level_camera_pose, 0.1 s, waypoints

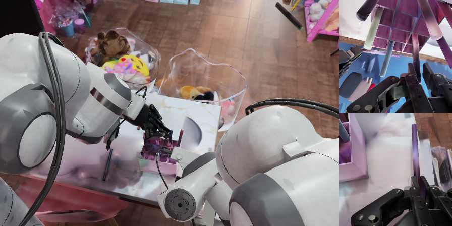R 93 908 428, 21 82 53, 93 0 -37, 9. L -11 825 567, 66 75 -4, -2 8 100, 18. Camera 969, 0 79 62, 100 0 0
R523727357521582553593500463009 L497706392566575496498508600018

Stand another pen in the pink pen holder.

R523712358520588542588503453000 L496705393564577497498506600023
